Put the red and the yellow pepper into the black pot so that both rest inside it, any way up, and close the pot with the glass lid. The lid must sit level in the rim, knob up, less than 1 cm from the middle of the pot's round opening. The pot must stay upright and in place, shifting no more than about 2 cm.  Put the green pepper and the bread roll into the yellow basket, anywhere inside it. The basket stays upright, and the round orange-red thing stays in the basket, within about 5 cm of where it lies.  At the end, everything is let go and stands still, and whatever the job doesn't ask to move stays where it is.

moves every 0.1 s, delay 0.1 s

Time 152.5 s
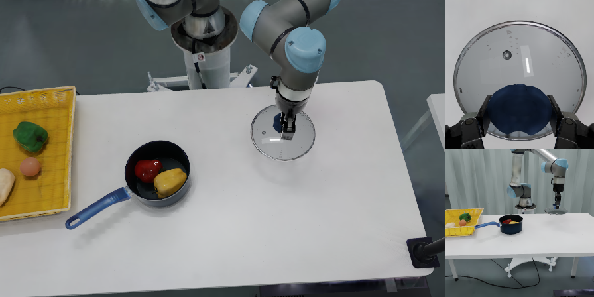C563 R534714372500600500490500401062

R478481494
R488490496
R494495498
R497498498
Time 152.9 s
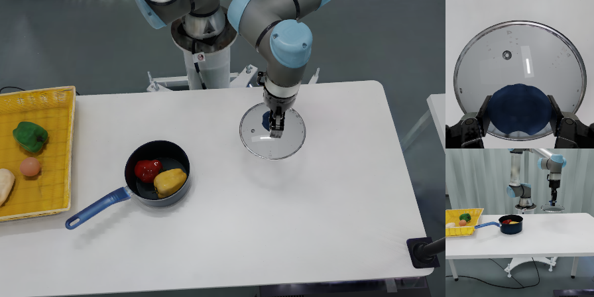C563 R528708370500600500490500400062

hold
hold
hold
hold
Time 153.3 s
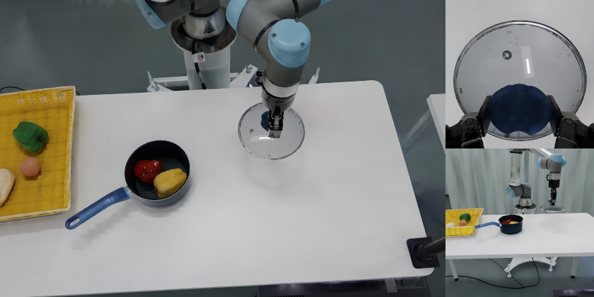C563 R527708370500600500490500400062

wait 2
R492502495500502500490
R467504482500510500490
R430508466500521500490
R388511452500533500490
R401510459500529500490
R373513458500536500490
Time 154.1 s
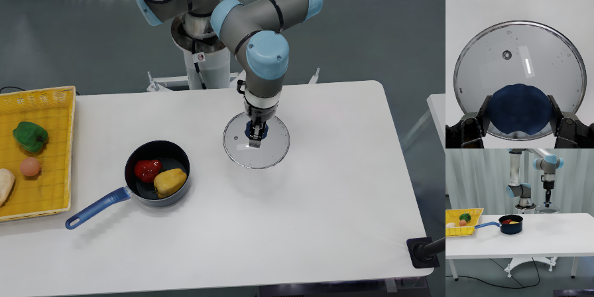C563 R514709362500600500476500403062

R403510471500527500490
R378513473500533500490
R363514479500536500490
R388512485500530500490
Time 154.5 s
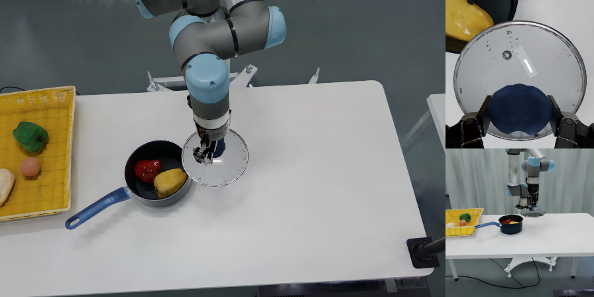C563 R487712352500600500452500413062

R388512491500529500490
R410510496500523500490
R436507499500517500490
R459504500500511500490
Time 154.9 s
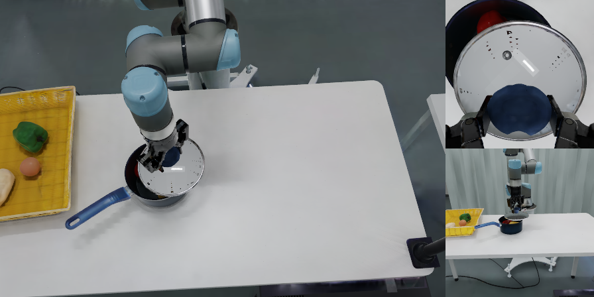C563 R460715348500600500432500427062

R478502501500506500490
R490501500
R495501500
R498501500
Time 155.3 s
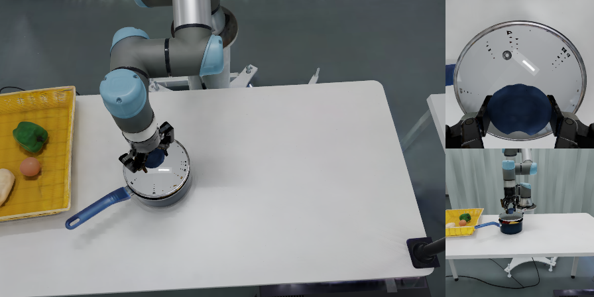C563 R453715348500600500427500432062

hold
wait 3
R501506500
R501512500
R501516501
